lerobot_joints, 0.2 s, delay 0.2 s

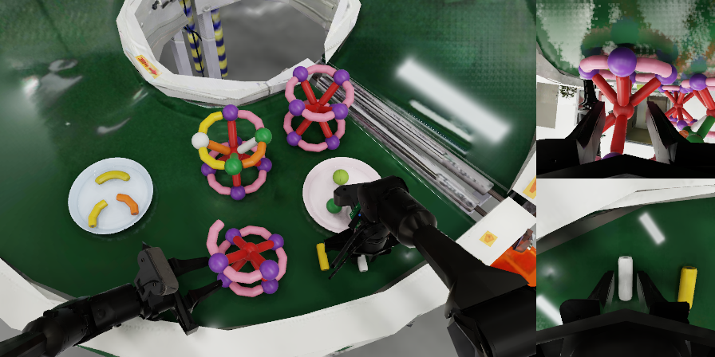R joints 16 103 -60 1 61 12, 267 -216 22, -13 -3 -99, -7 100 -2, 26. L joints -12 91 -18 68 -55 -28, 242 75 72, 41 -82 -40, 88 47 -8, 42. Camera 52 -24 838, 44 -2 -90, -6 -100 -1
{"right_j1.pos": 15.7, "right_j2.pos": 102.7, "right_j3.pos": -60.1, "right_j4.pos": 1.3, "right_j5.pos": 60.8, "right_j6.pos": 11.6, "right_grip.pos": 31, "left_j1.pos": -11.6, "left_j2.pos": 91.3, "left_j3.pos": -18.2, "left_j4.pos": 67.5, "left_j5.pos": -55.0, "left_j6.pos": -28.2, "left_grip.pos": 49}

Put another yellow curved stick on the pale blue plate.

{"right_j1.pos": 15.4, "right_j2.pos": 101.1, "right_j3.pos": -64.1, "right_j4.pos": 2.1, "right_j5.pos": 65.1, "right_j6.pos": 11.5, "right_grip.pos": 30, "left_j1.pos": -11.0, "left_j2.pos": 91.6, "left_j3.pos": -17.8, "left_j4.pos": 69.1, "left_j5.pos": -54.4, "left_j6.pos": -29.3, "left_grip.pos": 49}
